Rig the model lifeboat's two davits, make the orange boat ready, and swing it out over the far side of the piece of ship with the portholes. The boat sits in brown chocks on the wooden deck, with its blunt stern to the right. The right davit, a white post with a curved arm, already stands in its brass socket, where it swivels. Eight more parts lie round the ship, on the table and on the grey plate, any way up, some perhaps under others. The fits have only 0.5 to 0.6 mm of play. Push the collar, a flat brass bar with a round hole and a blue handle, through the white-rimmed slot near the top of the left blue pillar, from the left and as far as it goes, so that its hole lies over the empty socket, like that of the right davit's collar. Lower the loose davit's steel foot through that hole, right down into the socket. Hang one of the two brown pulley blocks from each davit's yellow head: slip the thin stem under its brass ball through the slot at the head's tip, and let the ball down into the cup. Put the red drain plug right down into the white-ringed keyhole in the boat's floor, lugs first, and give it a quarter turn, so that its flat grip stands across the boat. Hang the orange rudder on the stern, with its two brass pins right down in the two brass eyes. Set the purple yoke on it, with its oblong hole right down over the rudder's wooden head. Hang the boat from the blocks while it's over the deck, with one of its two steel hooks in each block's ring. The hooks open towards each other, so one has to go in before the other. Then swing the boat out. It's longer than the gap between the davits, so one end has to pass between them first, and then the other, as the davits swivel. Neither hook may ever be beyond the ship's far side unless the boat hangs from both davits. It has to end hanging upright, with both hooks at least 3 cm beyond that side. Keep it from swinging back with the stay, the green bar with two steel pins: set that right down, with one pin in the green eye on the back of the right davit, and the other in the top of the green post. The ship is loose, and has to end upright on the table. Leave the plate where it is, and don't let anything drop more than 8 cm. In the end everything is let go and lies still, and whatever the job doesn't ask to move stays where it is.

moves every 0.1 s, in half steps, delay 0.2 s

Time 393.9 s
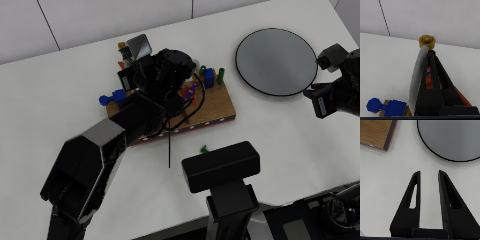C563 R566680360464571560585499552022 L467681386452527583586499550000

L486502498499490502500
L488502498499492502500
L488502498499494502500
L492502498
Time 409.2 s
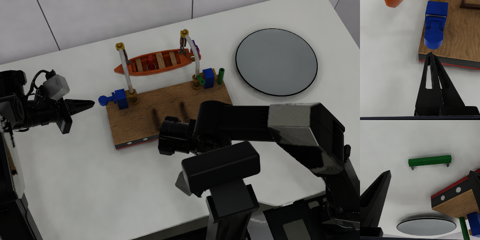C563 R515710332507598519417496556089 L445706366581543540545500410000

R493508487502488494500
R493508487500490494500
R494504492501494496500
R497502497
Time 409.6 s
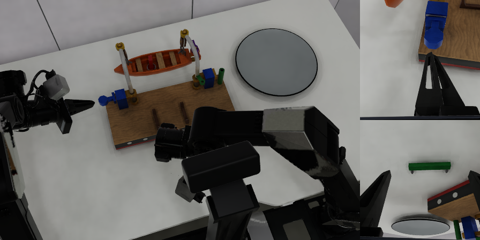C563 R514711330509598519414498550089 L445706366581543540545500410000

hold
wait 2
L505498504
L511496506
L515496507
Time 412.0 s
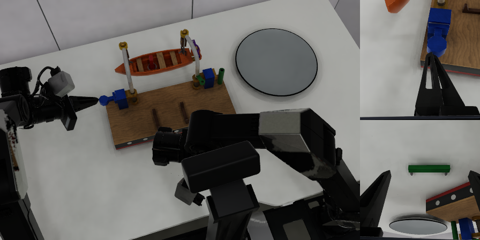C563 R513711329510597520413499549089 L447705368581543541545501411000

R521532534504500499490
R520532536504502499490
R518526531503502499494
R511514518
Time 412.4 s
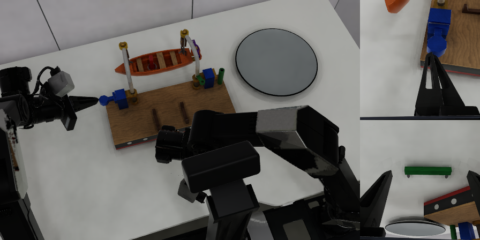C563 R515716333510597522412499547083 L447705368581543541545501411000

R508512513
R507514513
R508516515
R508512513
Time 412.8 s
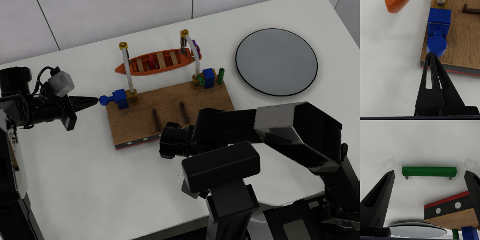C563 R516720336511597523412499547080 L447705368581543541545501411000

R507510511
R505512510
R504514508
R504512508
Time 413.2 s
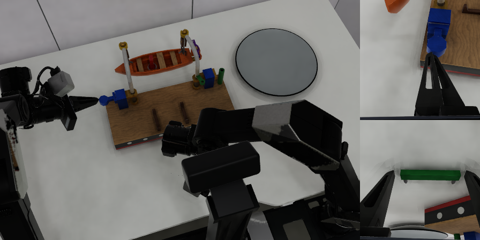C563 R517723337511597523412499547080 L447705368581543541545501411000

R505506506
R503502505
R503502505502502501460
R503502505502502501460
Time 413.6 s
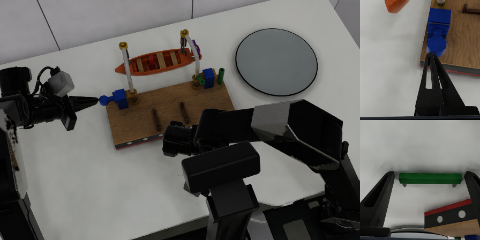C563 R517724338510597523412498547080 L447705368581543541545501411000

R501502503500502500460
R501502503500500500460
R501502503500500500460
hold
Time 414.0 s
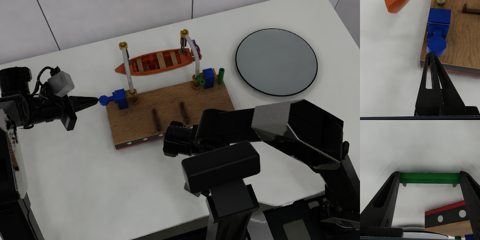C563 R518724338510597523412498547067 L447705368581543541545501411000

hold
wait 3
R501480503 L480500496500498500500
R501458503 L459500489
R495452509501508511490 L448492479496488505500
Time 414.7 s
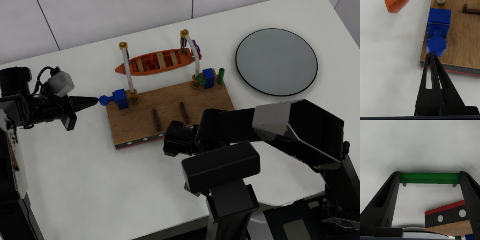C563 R518724338510597523412498547067 L447705368581542540544501410000

R488456513502516521490 L444482472491476510500
R490470520500524525490 L461468456488470513500
R489480522501526530490 L470456449489464513500
R490484524500526532490 L475452446494462513500
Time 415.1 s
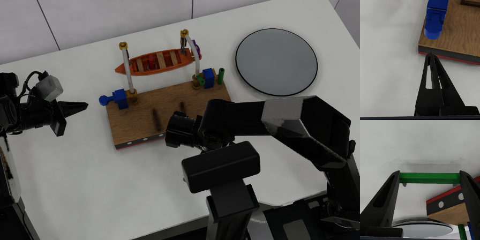C563 R517718341506597523416492554067 L440704363577546544551496414000

R495484522499524529490 L476452444498462512500
R497482522499524529490 L476458442499462510500
R497482522499524529490 L476462442499460510500
R499480523499524529490 L478464445499460510500
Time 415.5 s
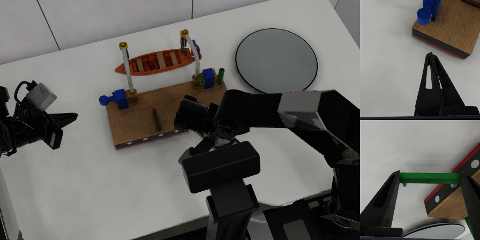C563 R515716346491597524430476568067 L437698353562555556570492429000

R498480525499524531490 L480464445499462508500
R501478523499524531490 L483462448497462510500
R503476524499524531490 L482462450494462511500
R504474522499524531490 L485460449493464510500
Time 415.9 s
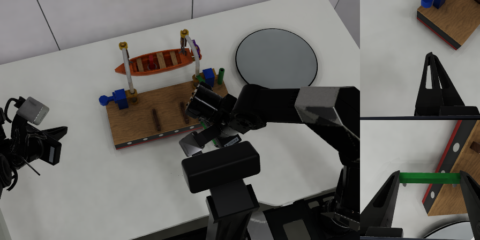C563 R514713351476593526449465578067 L434694343544561566586492450000

R504474522500524532490 L483460446493464510500
R505472523500522532490 L481458446495464509500
R505474523500522532490 L480456443497464510500
R505472525500522532490 L479458441499464510500
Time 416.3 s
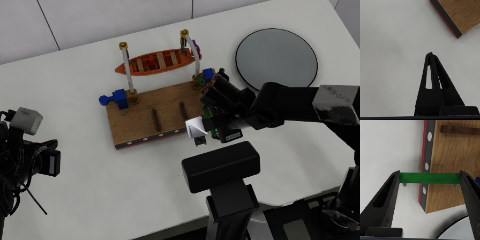C563 R514709356462587532472456586067 L431689333524569569596493474000

R503474524501522530490 L478458438501464509500
R502476528501524530490 L480466450502470507500
R498478527502524528490 L483472461504478508500
R497482529502526528490 L490482480503488505500
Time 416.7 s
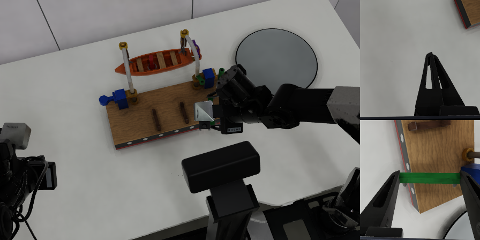C563 R515705361451577540496453588067 L427683321504572569600497497000

R495482530502526528490 L494490492503494503500
R495482530502526526490 L492494499
R493482529502526526490 L492498499
R493484527502524528490 L492498499
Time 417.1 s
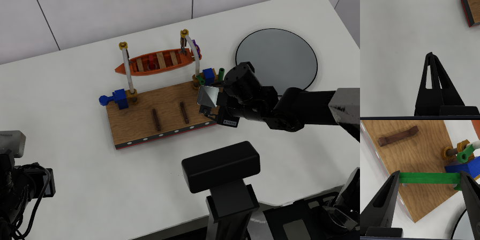C563 R514702368445567550522454586067 L427680318499572570600499503000

R496486526502524528490 L491498501
R498484525502524528490 L493498502
R499482523502522528490 L496500501
R502482521501522530490
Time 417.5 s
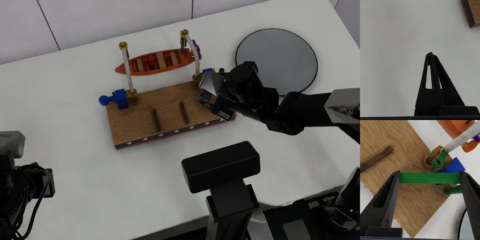C563 R513699374443555561546460579067 L426680318498571570600500504000

R502482521499522529490
R504482520499522529490
R504478520501522530490
R507478517500520532490
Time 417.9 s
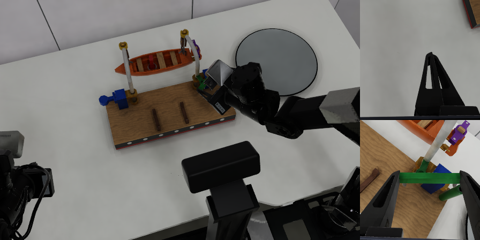C563 R513695379444544570566471570067 L426680318497571570600500505000

R508478515500518532490
R510480514499516529490
R508482509500514527490
R506486506500510521490
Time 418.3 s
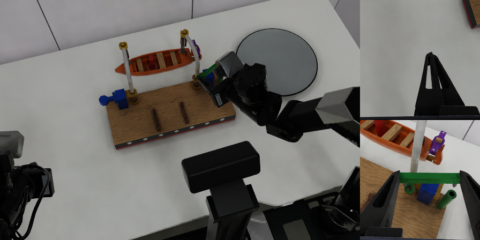C563 R515691382447532578580488559067 L426680318497571570600500505000

R503498503501504511490
R500508500
R500514500499502502490
R499514497
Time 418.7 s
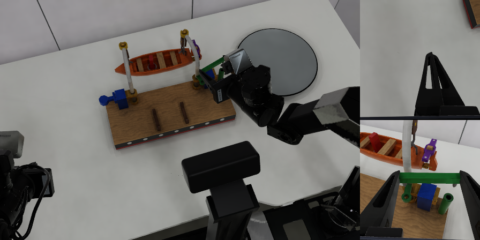C563 R516690384448525582584497554067 L426680318497571570600500505000

R499508497
R497502497
R497496497
R497496497
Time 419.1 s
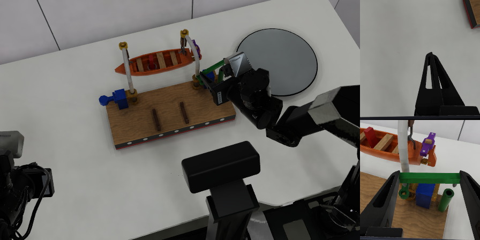C563 R517693384449526582585498553067 L426680318497571570600500505000

R497496497
R497496497
R497496497
R496496499
R498498499
hold
R499506497499498502490
R497510495501496504490
R498512493
R501514496
R501506498
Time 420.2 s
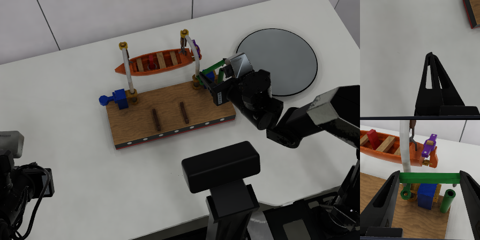C563 R516693384448524582584499554067 L426680318497571570600500505000

hold
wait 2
R499504497498496499490
R497506497
R500506500
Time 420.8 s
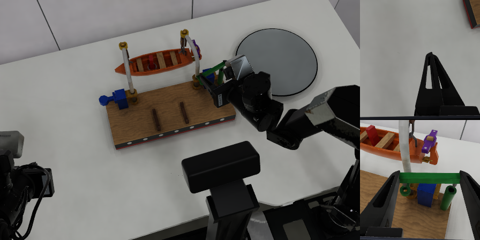C563 R516694383447524581584499555067 L426680318497571570600500505000

hold
hold
hold
hold
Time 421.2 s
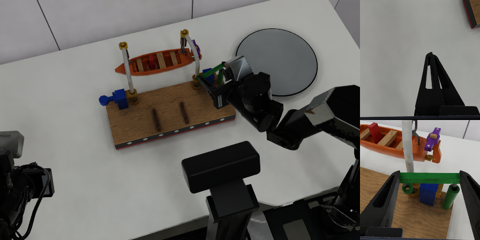C563 R516695383446525581583500556067 L426680318497571570600500505000

R502500501
R501500503
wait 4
R502502501
R502506501
R502512501
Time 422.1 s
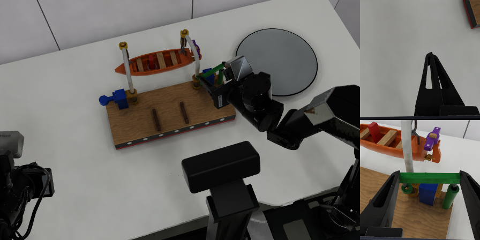C563 R516695383446525580583500556067 L426680318497571570600500505000

R502516501
R502516501
R502514501
R500514500
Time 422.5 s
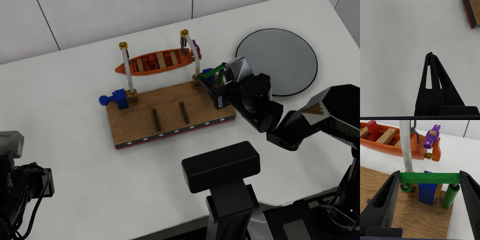C563 R516696383446524581583500556067 L426680318497571570600500505000

R501516498
R501514498
R500500500500500500490
hold
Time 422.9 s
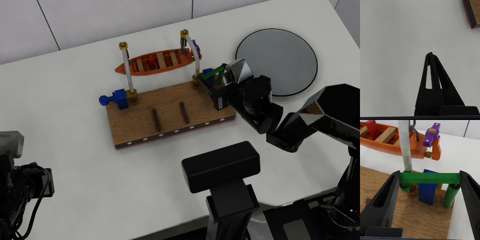C563 R516697383446523581583500556067 L426680318497571570600500505000

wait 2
R501504498497500497490
R499506497494500492490
R499506497495500494490
R499506497
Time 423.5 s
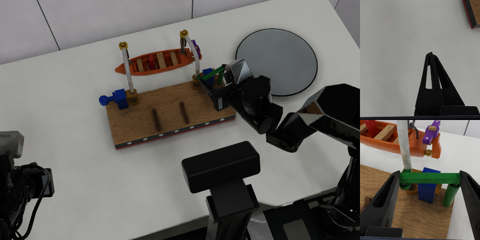C563 R516698383446525580583500556067 L426680318497571570600500505000

R498508499
R500510500
R501510498
R501506498
